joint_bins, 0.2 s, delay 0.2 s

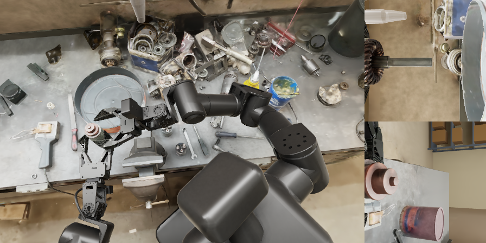R joints -45 -29 46 -120 -60 45 -12, 496 131 270, 54 79 -27, 83 -56 0, 74. L joints -56 75 -90 -124 -121 24 -22, 502 124 245, 83 -56 -1, 56 83 0, 54. Camera 109 74 1001, 28 -25 -93, -65 -76 1

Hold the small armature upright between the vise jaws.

128 129 129 130 129 128 128 198 128 128 128 128 128 128 128 35
